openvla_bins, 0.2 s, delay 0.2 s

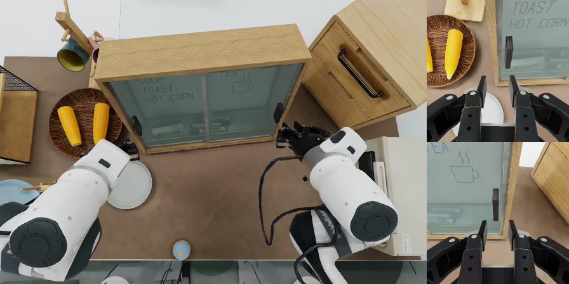R 218 -43 643, -9 -48 87, 99 -11 4, 32. L -250 5 616, -6 -38 92, 100 -7 4, 33. Camera 891, 2 -15 -99

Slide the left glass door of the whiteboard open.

127 126 132 128 128 128 92 131 124 135 132 129 127 93
